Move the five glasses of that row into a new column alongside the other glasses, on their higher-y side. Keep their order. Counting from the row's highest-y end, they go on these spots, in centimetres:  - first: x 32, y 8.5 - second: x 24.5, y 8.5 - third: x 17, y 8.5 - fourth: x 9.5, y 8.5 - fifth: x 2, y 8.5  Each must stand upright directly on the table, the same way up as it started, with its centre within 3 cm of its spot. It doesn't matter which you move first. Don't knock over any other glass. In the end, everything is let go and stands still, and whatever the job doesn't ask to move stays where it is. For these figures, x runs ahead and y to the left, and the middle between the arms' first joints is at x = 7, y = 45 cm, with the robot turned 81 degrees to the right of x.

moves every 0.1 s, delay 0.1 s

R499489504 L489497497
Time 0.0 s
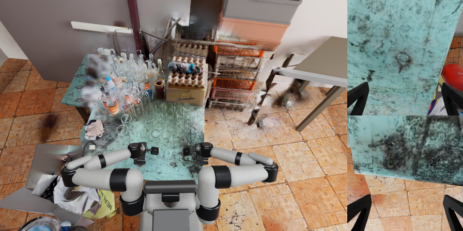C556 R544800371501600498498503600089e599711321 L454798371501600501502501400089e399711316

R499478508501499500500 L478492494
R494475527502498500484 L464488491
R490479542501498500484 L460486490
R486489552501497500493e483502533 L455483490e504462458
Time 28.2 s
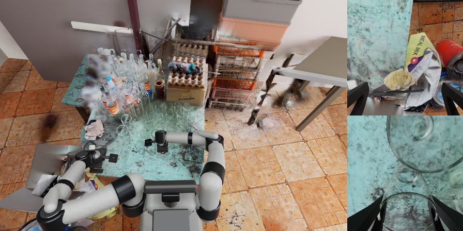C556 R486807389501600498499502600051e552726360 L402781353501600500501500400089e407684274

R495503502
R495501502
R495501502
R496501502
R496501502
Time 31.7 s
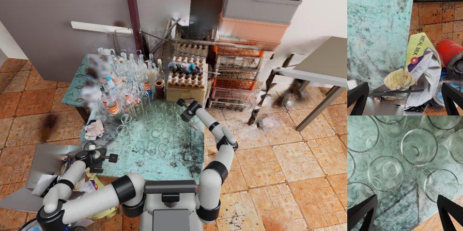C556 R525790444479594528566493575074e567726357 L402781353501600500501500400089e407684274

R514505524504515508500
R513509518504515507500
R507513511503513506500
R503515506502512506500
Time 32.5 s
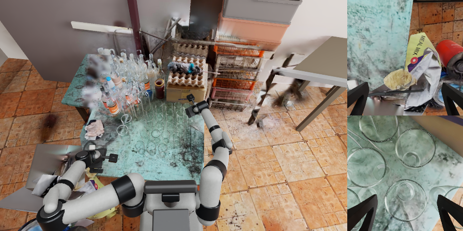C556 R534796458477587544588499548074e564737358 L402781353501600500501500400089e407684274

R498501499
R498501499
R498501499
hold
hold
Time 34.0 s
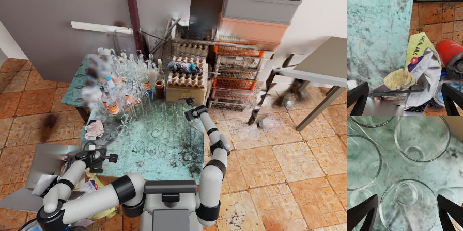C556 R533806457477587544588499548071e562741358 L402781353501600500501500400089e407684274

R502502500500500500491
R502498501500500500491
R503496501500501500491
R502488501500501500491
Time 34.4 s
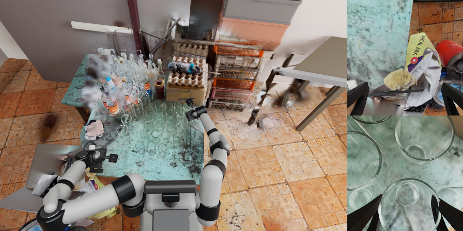C556 R533807457477587544588499548057e562742357 L402781353501600500501500400089e407684274

R502482500500500500491
R502474501500500500495
R505469503501501499495
R503478503501501499495
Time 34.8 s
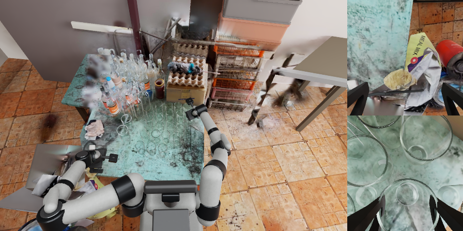C556 R533802456476587543588501548055e563741358 L402781353501600500501500400089e407684274

R503489503501500500506
R504495501
R504496501
R504496501
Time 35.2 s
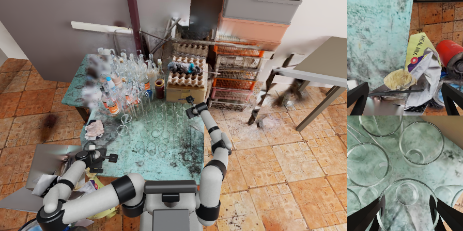C556 R533799457477587543588500548055e563739358 L402781353501600500501500400089e407684274

R503496501
R502496501
R501497501
hold
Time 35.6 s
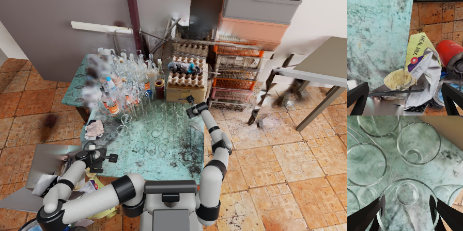C556 R534798457477587544588500548055e564739358 L402781353501600500501500400089e407684274

hold
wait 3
R502500487500499500500
R504500475500498500500
R510505459500495499500
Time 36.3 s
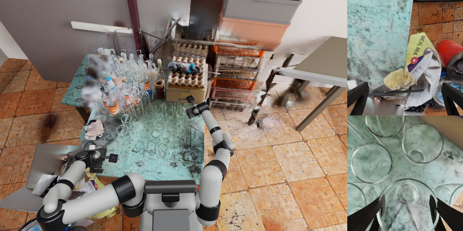C556 R533796454474586544587501549055e568740355 L402781353501600500501500400089e407684274

R514510447499493498500
R513513440498491498500
R509510440498490498500
R501508440499488498500
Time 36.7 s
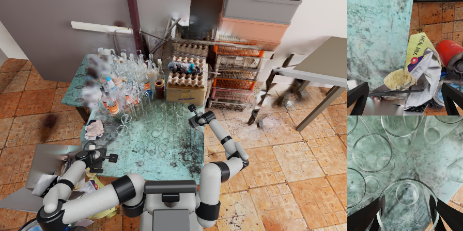C556 R535796434469586540580501560055e585743343 L402781353501600500501500400089e407684274

R496505443500487499500
R489506445500487499500
R484506446499487499500
R472505449499487501500
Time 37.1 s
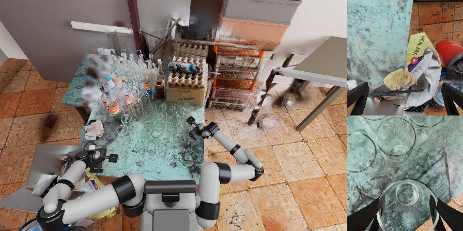C556 R533796411464587534567499574055e596738331 L402781353501600500501500400089e407684274

R467504453499488501500
R459503464500490500500
R454503473501491500500
R454504483501493501500
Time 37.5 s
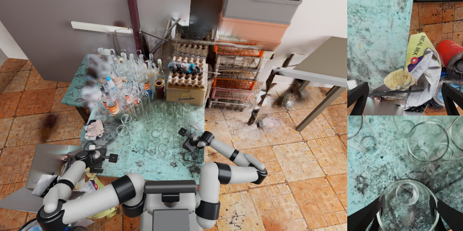C556 R519798393459587526554500584055e598738328 L402781353501600500501500400089e407684274

R457505490501495502500e481518518
R469509497e483514515
R478512500
R486512502
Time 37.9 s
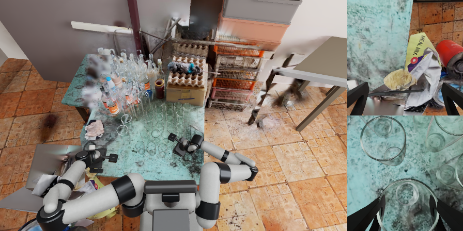C556 R505801388456587523549501587055e592745333 L402781353501600500501500400089e407684274

R491514499
R495514499
R495511499
R496508499
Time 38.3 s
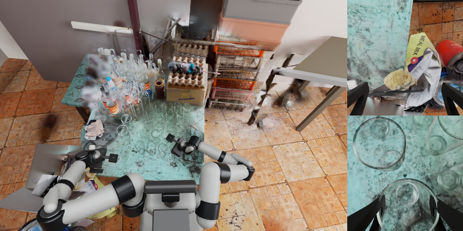C556 R503805389457587525549499587055e590748334 L402781353501600500501500400089e407684274

R496508499
R496506498
R496504497
R496502498
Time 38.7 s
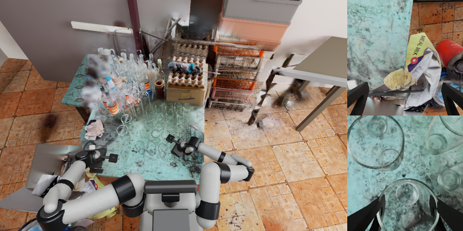C556 R503806389457587526550499587055e589749333 L402781353501600500501500400089e407684274

R496502499
R496502498
R496501498
R497501499
R498501500
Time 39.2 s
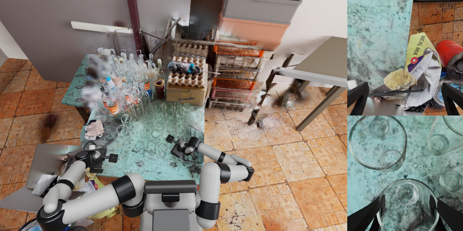C556 R502807389457586525549499587055e589749333 L402781353501600500501500400089e407684274

hold
hold
hold
hold
R500500500500500500521
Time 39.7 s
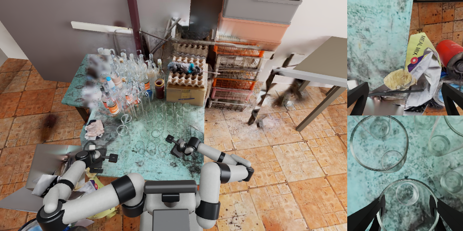C556 R502807389456586525549500587055e589749333 L402781353501600500501500400089e407684274

R500500500500500500521
R500500500500500499513
hold
hold
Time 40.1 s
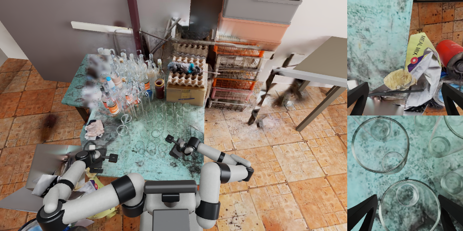C556 R501807389456586525549500587074e589750333 L402781353501600500501500400089e407684274

R502502499
R502502499
R502488499
R501473500
